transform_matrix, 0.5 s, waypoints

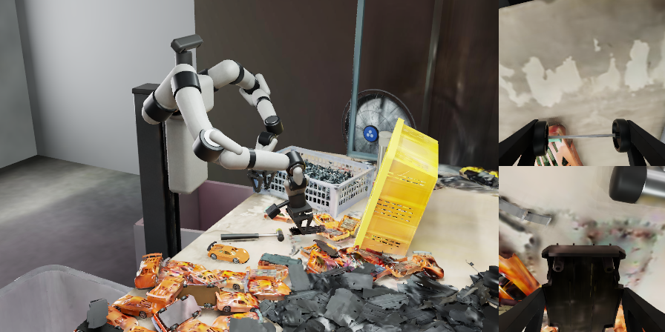R 445 -92 55, 15 9 -98, -55 84 0, 54. L 228 140 84, -1 2 -100, 33 94 1, 61. Camera 806 -1664 864, -31 89 -34, 94 33 0
right matrix: -0.824 -0.546 0.151 0.445 -0.538 0.838 0.094 -0.092 -0.178 -0.004 -0.984 0.055; gripper: 0.054
left matrix: -0.944 0.328 -0.014 0.228 0.328 0.945 0.017 0.140 0.019 0.011 -1.000 0.084; gripper: 0.061

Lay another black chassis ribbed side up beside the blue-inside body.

right matrix: -0.824 -0.547 0.151 0.444 -0.539 0.837 0.094 -0.092 -0.178 -0.004 -0.984 0.055; gripper: 0.040
left matrix: -0.936 0.352 -0.013 0.228 0.352 0.936 0.006 0.133 0.014 0.001 -1.000 0.023; gripper: 0.048
